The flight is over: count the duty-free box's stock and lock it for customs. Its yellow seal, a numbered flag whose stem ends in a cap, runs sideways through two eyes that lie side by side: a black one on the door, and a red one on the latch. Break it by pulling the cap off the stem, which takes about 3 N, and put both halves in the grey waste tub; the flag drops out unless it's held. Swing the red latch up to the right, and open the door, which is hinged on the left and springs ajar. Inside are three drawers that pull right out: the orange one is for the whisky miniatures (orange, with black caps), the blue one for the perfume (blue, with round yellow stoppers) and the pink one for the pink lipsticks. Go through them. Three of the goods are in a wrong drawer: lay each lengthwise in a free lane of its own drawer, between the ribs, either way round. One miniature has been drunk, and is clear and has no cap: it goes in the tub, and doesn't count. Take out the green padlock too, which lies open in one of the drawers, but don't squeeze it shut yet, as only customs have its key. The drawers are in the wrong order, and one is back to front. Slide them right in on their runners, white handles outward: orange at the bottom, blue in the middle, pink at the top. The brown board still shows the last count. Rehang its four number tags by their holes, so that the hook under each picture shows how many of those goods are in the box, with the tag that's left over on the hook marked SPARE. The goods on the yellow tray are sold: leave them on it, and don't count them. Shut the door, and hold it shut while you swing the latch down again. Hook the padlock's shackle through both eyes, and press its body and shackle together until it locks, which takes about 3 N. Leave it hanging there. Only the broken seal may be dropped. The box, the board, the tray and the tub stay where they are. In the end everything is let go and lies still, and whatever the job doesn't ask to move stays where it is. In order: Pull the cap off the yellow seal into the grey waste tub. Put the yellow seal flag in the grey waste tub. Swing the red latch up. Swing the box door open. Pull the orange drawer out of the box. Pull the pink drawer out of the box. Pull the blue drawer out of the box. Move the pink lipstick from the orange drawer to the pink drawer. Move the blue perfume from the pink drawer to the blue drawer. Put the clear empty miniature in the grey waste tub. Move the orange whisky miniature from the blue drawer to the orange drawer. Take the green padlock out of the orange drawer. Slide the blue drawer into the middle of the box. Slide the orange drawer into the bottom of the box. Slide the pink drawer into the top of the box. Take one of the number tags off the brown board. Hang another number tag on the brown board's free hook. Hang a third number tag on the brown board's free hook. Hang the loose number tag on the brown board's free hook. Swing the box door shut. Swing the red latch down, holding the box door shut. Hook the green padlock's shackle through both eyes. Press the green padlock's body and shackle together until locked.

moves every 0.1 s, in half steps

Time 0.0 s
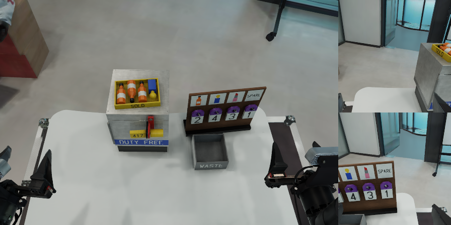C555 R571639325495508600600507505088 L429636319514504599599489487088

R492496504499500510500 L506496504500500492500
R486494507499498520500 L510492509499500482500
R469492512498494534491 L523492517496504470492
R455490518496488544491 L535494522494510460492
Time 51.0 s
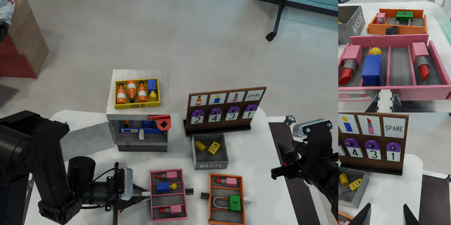C555 R572650330479550584597500525031 L490690313594533508508500400012

L503490486500508494490
L503490488500508494490
L503490488500508494490
L503492490500506496490
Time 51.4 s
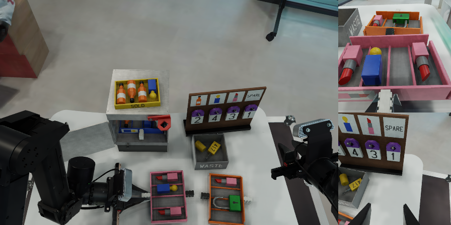C555 R572650330479550584597500525031 L490689312595531505506500400012

L502496494
L500496498
hold
hold
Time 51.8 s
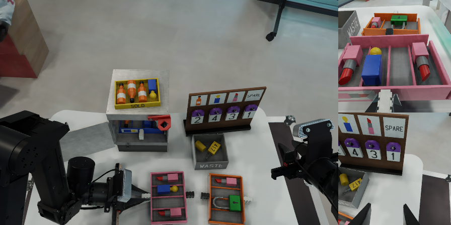C555 R572650330479550584597500525031 L490688311595531504505501400012

hold
hold
L500508502
L502514502502500498490
L502522502
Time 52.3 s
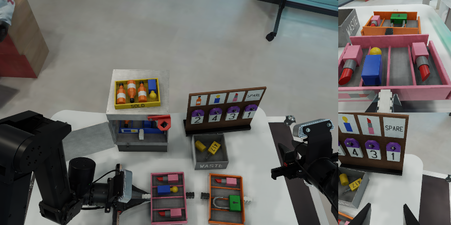C555 R572650330479550584597500525031 L490690312595531504504501400012

L500522502
L500522500500500500490
L498524498
L498516498
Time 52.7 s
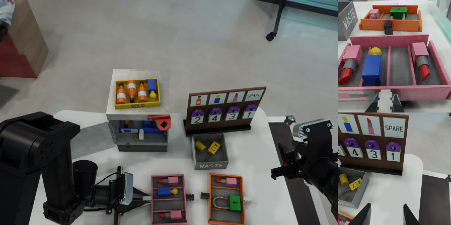C555 R572650330479550584597500525031 L490694312595530504504501400012

L500506500
L500500500500500500519
L500500500500498500519
L500502500500498502515
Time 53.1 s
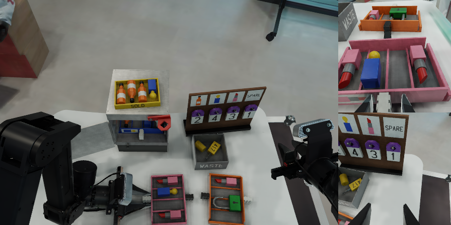C555 R572650330479550584597500525031 L490694312596529504503502400029

L500504502
L498508502
L498506502
L498504502
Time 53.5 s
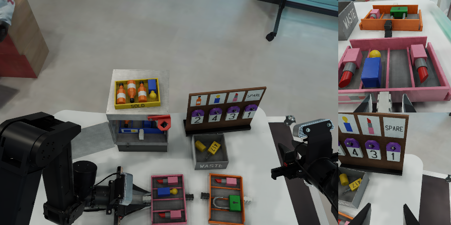C555 R572650330479550584597500525031 L490695312595530504504501400030

hold
hold
hold
hold
L486498497
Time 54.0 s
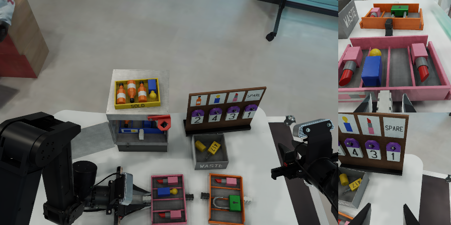C555 R572650330479550584597500525031 L490695312595531505505501400030

L470494494498502500500
L466490504498494502500
L467486510498484504500
L473484519498470506500
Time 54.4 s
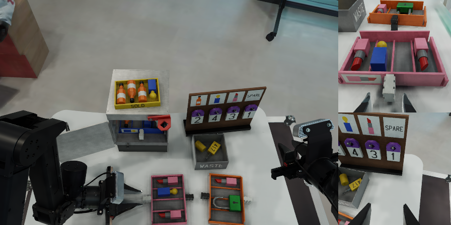C555 R572650330479550584597500525031 L484693312593534511512500401030

L474482529496460508500
L480478537494454508500
L484476537494450506500
L490476540494450506500
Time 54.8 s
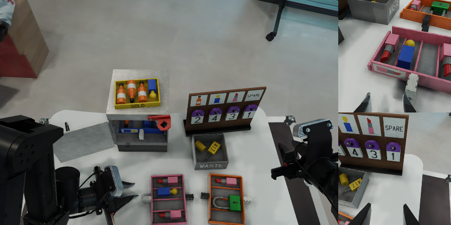C555 R572650330479550584597500525031 L480690318584540535540497408030

L492474546498450504500
L493476548500452504500
L495478548500452504500
L497476550502452504500
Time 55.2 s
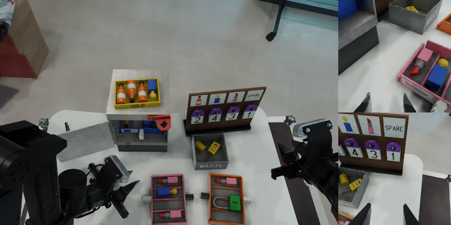C555 R572650330479550584597500525031 L480685325569543558565499424030

L497480550502452504500
L497478550504452502500
L497478548504454502500
L498476546506454500500
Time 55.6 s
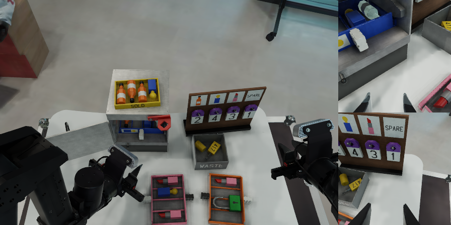C555 R572650330479550584597500525031 L481680334549542576583502445030

L498476542506452500500
L496478536508452498500
L494478532508452498500
L493484524508452496500
